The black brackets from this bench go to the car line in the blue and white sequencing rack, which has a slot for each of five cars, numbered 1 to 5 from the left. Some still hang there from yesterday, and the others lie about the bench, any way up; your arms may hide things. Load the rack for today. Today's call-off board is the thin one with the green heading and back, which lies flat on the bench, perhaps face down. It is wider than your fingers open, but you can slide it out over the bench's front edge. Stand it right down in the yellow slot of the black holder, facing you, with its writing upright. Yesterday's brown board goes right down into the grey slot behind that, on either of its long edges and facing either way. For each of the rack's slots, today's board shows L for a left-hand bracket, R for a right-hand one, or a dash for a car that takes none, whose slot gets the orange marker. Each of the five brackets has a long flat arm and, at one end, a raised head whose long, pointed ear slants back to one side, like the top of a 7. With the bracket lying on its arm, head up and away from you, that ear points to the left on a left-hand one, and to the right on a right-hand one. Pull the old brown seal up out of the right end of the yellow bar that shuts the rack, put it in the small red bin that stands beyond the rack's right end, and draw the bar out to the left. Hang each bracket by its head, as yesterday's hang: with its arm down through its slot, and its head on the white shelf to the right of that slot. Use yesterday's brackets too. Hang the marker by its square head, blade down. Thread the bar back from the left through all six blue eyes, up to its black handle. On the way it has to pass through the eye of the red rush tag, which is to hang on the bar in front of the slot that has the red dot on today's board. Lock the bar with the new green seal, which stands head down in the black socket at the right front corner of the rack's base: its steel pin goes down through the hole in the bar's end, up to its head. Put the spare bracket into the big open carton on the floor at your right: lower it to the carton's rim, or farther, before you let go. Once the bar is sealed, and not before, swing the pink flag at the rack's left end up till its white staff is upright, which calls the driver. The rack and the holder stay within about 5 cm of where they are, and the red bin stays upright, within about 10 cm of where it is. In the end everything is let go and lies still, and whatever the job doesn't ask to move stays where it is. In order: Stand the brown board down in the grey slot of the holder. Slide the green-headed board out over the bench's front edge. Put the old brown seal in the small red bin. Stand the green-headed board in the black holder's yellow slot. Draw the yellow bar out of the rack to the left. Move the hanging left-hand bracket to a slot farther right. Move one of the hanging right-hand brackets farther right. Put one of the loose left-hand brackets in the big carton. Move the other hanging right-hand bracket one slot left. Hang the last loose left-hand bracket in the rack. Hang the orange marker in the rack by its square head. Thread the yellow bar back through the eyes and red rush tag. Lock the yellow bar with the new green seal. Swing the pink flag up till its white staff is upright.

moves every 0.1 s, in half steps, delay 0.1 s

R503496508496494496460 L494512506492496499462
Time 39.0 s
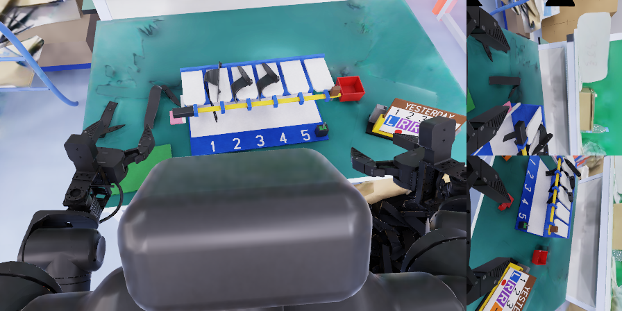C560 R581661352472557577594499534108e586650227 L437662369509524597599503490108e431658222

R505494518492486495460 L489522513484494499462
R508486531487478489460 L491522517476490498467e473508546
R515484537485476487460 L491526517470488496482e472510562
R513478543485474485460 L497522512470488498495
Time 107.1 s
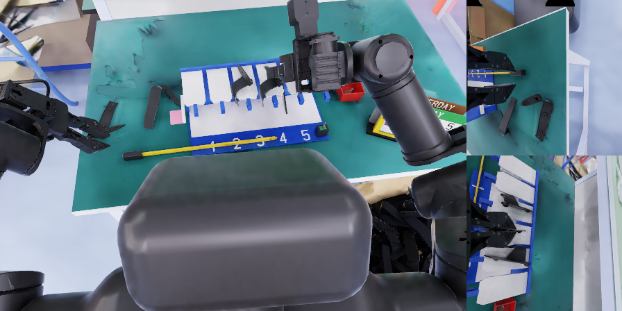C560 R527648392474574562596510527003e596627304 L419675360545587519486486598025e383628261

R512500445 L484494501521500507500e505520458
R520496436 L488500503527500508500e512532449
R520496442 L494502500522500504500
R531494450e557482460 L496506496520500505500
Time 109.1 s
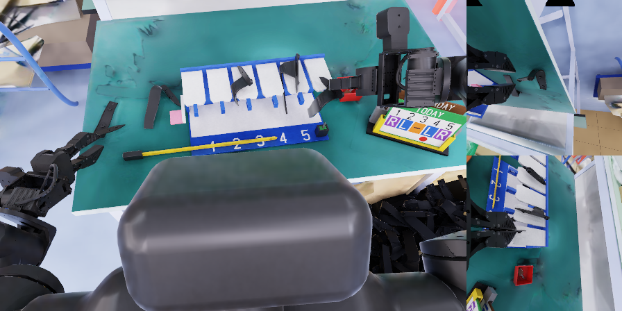C560 R562648385469574560595518526003e621620282 L413678363526552582499416554025e395640222

R503500510 L500508498510500501500
R498500506 L498508498e514508493
R496500502 L500510498514500505500
R494500500 L496510502527500508500
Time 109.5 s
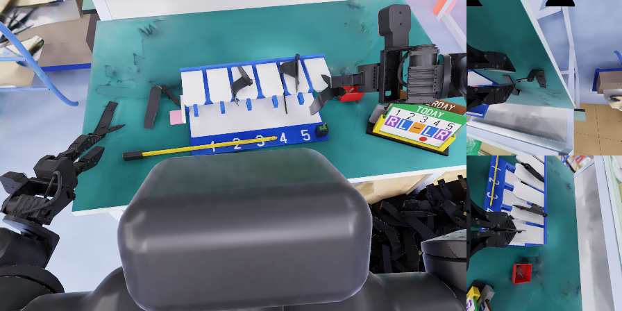C560 R563648387470574560595518526003e620619283 L413679363525545586501411546025e397641220

R496500500 L498520496516500505500
R496500500 L498518496510498503500
R496500500 L498508500514498503500
L500510498508500501500
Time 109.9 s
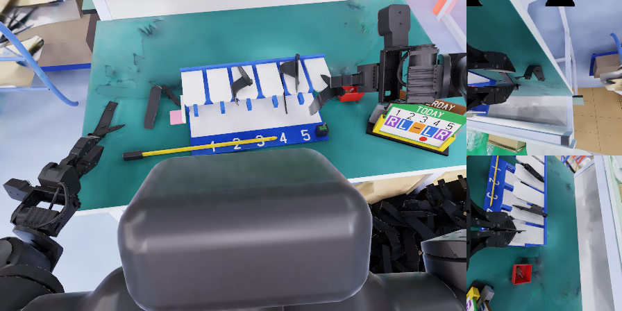C560 R563648387469574560595518526003e620619283 L412680363523534591505406534025e400642219

L500508498
hold
hold
R495500514500500504497
R492500531
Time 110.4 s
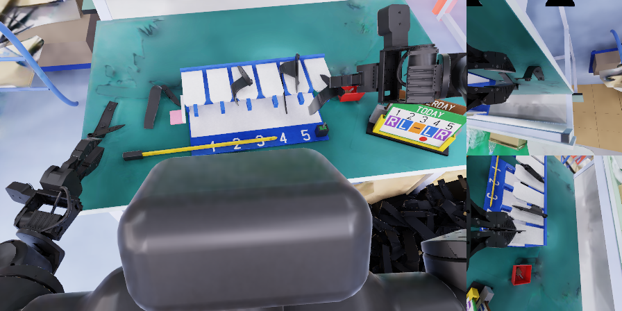C560 R563648387469573560595519527003e620620284 L412681363523532592505405532025e401643219

R493500541
R493496545
R493496543
R493496537
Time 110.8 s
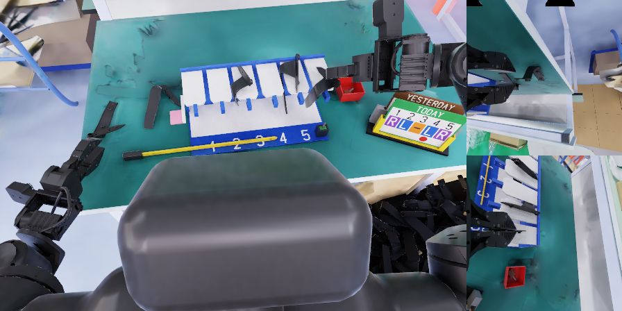C560 R562648395468573560594520526003e616620290 L412682363523532592505405532025e401643219

R494496528
R496498522502498500497
R495500518
R497502514500500498497
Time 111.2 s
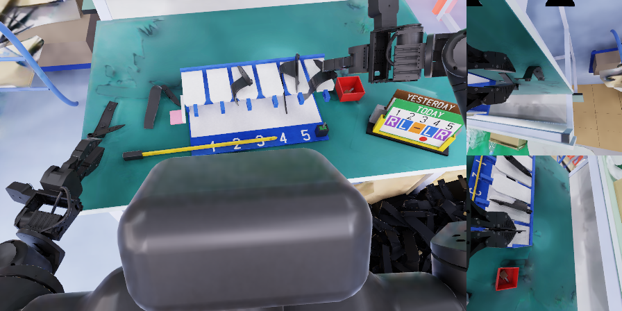C560 R561648401467573561594520527003e614619294 L412682363523532592505405532025e401643219

R497502514e501486510
R497500512502500498497e503486508
R500504506501500492497
R498508500501500490497
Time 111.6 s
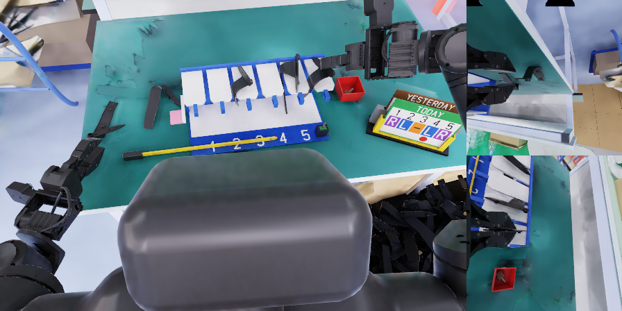C560 R560649403469573561595518527003e613618296 L412682363523532592505405532025e401643219

R496508500501500492497
R498504500
hold
hold
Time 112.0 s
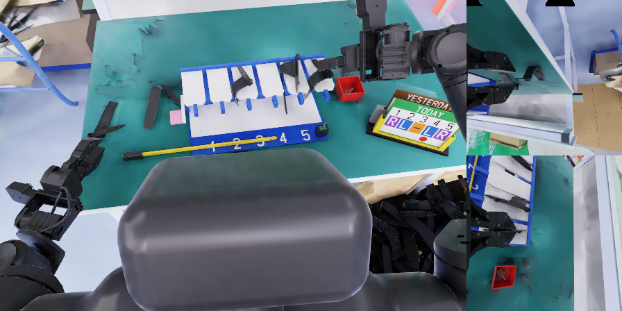C560 R560650403472574561595513527003e612618297 L412682363523532592505405532025e401643219

hold
R500498500500500500514 L503506516500502500500
R500498500500500500513 L506510534500506498500
R500500498500500500510 L509512541
L509512543
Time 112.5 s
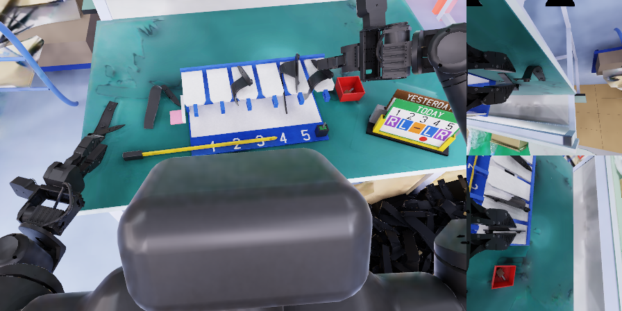C560 R560650403472574561595513528013e612618297 L413683367525532591506405532025e400644223

R505486488 L511512537
R512470477 L508512533
R516466475 L505508518
R514474477 L502504506
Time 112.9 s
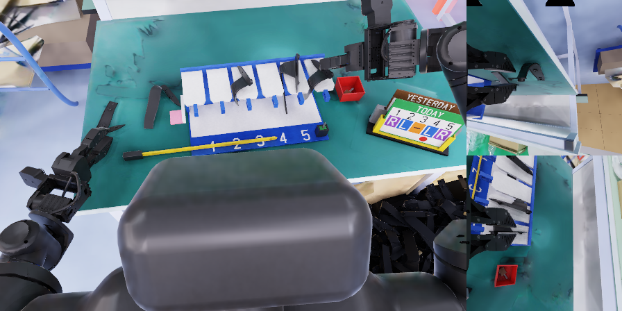C560 R561646400472574561595514528014e614616296 L415685374526532591506405531025e400647230

R511480481e521480486
R509482485e519480489
R507488491
R504490494
